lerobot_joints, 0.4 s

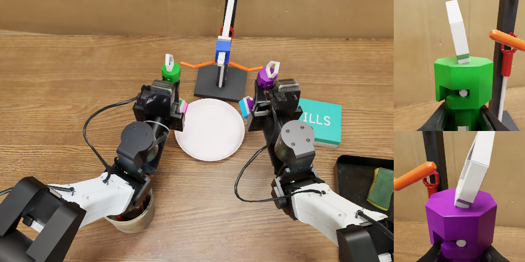R joints 15 89 33 54 5 3, 437 -150 227, 98 18 -1, 18 -98 -5, 24. L joints -30 100 41 62 -17 1, 437 46 226, 97 -24 5, -24 -97 0, 24. Camera -2 -2 867, 46 -1 -89, 1 -100 1
{"right_j1.pos": 14.8, "right_j2.pos": 89.0, "right_j3.pos": 33.0, "right_j4.pos": 53.8, "right_j5.pos": 4.8, "right_j6.pos": 3.4, "right_grip.pos": 26, "left_j1.pos": -30.5, "left_j2.pos": 100.2, "left_j3.pos": 40.6, "left_j4.pos": 62.5, "left_j5.pos": -17.1, "left_j6.pos": 0.8, "left_grip.pos": 26}

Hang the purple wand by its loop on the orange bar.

{"right_j1.pos": 16.0, "right_j2.pos": 88.5, "right_j3.pos": 34.4, "right_j4.pos": 50.7, "right_j5.pos": 5.6, "right_j6.pos": 0.6, "right_grip.pos": 0, "left_j1.pos": -32.1, "left_j2.pos": 100.8, "left_j3.pos": 41.8, "left_j4.pos": 61.8, "left_j5.pos": -19.7, "left_j6.pos": -0.2, "left_grip.pos": 0}
